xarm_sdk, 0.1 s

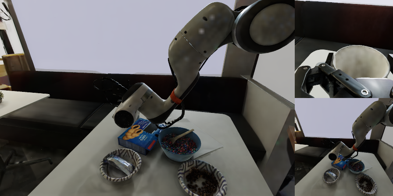R 826 -37 132, 57 -79 -22, -81 -58 0, 89. Camera 320 531 466, 53 -75 -39, -82 -57 -2
arm.set_servo_cartesian([826.3, -36.9, 132.3, -179.6, -77.5, -54.7])
arm.set_gripper_position(850)

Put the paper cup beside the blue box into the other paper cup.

arm.set_servo_cartesian([817.8, -27.7, 136.5, -180.6, -77.5, -53.9])
